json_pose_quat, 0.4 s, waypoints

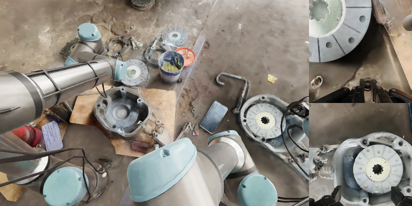R 237 -511 178, 13 -15 -98, 78 63 0, 87. L 547 314 21, 7 12 -99, -86 51 1, 15. Camera 78 5 744, 37 4 -93, 3 -100 -3
{"right": {"position": [0.237, -0.511, 0.178], "rotation": [0.091, 0.429, 0.898, -0.042], "gripper": 0.087}, "left": {"position": [0.547, 0.314, 0.021], "rotation": [0.061, -0.492, 0.868, 0.037], "gripper": 0.015}}

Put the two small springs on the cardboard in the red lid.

{"left": {"position": [0.547, 0.311, 0.067], "rotation": [0.062, -0.492, 0.868, 0.036], "gripper": 0.000}}
